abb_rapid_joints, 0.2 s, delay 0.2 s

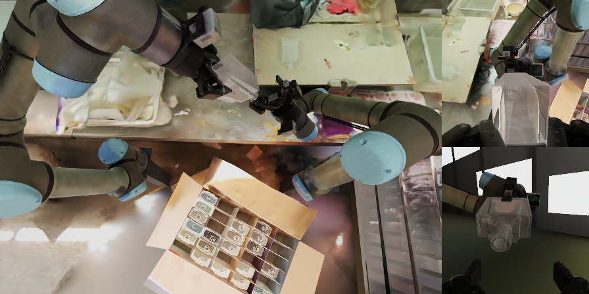R joints 122 -88 136 -286 -60 143, 128 -79 550, 12 67 73, 10 -74 66, 88. L joints 211 -72 -73 -90 82 -160, 74 22 640, 17 -56 -81, -98 -19 -7, 50. Camera -218 11 1063, 30 2 -96, 6 -100 0
T_ROB_R: MoveAbsJ [121.5,-87.8,136.0,-286.3,-59.5,142.8], vmax, fine, tool0;
T_ROB_R: g_MoveTo 87.6;
T_ROB_L: MoveAbsJ [211.4,-72.1,-73.5,-89.5,81.6,-160.3], vmax, fine, tool0;
T_ROB_L: g_MoveTo 49.5;

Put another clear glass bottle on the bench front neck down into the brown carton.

T_ROB_R: MoveAbsJ [117.0,-89.4,133.7,-284.8,-57.1,147.4], vmax, fine, tool0;
T_ROB_R: g_MoveTo 87.3;
T_ROB_L: MoveAbsJ [212.6,-71.5,-69.9,-93.7,80.9,-159.4], vmax, fine, tool0;
T_ROB_L: g_MoveTo 9.0;
